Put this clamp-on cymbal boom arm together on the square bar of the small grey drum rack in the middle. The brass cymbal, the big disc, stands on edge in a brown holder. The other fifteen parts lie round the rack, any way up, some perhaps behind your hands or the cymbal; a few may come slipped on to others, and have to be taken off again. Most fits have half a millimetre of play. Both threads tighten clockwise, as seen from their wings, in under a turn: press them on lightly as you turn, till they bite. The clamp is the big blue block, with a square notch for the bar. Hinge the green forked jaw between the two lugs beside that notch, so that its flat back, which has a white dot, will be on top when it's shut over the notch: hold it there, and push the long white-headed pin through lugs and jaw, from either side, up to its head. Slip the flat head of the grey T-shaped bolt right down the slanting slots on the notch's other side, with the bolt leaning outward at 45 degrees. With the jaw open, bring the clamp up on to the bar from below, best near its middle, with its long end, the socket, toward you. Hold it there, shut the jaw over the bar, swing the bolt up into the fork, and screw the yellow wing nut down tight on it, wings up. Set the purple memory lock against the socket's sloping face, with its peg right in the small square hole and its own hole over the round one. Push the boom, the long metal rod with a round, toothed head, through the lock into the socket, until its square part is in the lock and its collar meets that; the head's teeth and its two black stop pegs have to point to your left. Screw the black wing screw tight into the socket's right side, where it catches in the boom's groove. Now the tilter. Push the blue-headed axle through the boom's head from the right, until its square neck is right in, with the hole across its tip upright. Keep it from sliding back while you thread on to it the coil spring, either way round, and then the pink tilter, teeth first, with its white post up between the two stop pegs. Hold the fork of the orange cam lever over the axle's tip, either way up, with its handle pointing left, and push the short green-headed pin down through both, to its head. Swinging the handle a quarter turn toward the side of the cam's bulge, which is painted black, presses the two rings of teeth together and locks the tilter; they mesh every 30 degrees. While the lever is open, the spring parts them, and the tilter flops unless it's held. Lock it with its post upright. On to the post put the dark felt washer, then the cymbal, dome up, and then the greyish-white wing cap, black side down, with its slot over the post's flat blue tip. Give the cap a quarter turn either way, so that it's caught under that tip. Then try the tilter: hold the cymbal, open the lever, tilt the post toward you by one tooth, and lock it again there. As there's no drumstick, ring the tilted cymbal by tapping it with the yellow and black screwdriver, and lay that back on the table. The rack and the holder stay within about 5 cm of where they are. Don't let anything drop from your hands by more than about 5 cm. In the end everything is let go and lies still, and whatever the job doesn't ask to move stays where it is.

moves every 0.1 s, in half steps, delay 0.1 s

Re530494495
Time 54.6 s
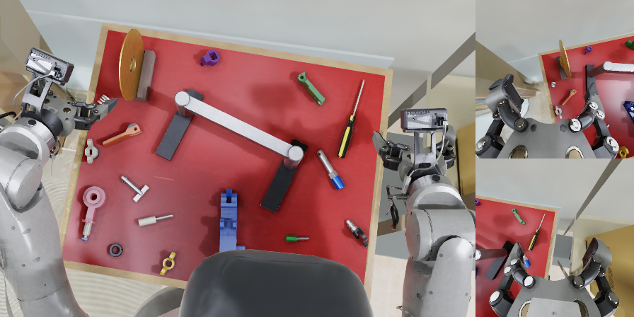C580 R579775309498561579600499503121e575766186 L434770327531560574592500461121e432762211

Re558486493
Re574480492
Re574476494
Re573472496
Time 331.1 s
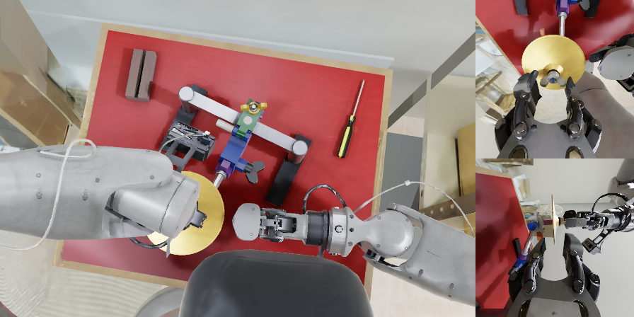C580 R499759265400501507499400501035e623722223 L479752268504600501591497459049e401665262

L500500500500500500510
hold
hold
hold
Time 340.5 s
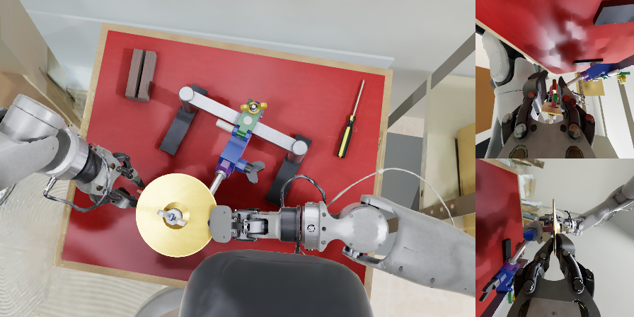C580 R488760264401511502489403479004e618723230 L458777279554581475549495587017e388670252

R497504484529498485496
R499502488521498491496
R499504488521498491496
R497506486526498488496
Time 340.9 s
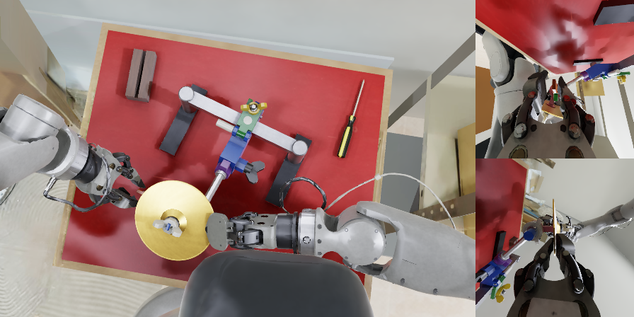C580 R488760262402519504481410461004e619722230 L458777279554581475549495587017e388670252

R497504488518498490496
R501502494507500496496
R503500497
R503502497
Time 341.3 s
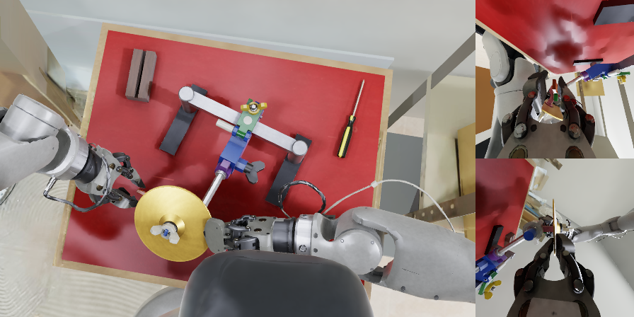C580 R487760261403523505477416452004e619721231 L458777279554581475549495587017e388670252

R502502498
R501502496
R501502496
R501502496
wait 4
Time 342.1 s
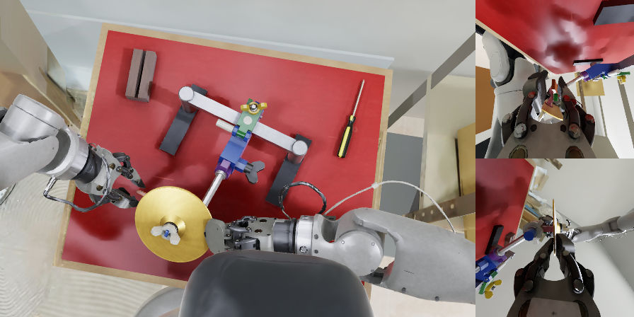C580 R487760261403523505477416452004e620721230 L458777279554581475549495587017e388670252

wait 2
L503498505498492502500
L507498511498484502500
L511496514500504500500
L514496517502528500500
L515498523502538502500
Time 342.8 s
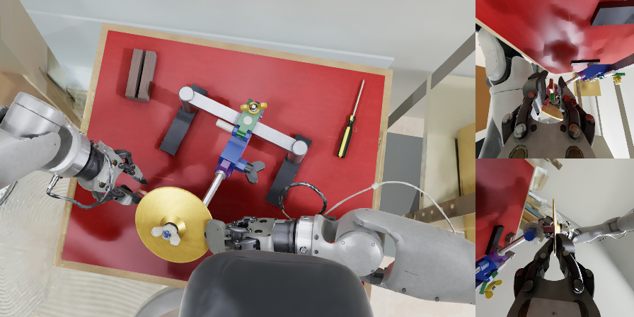C580 R487760260403523505477416452004e620721230 L460777281553581474549496587017e390669254

L517500521503540503500
R502500500 L518502518503540503500
L520500518502540502500
Re499490506 L522500516504538501500
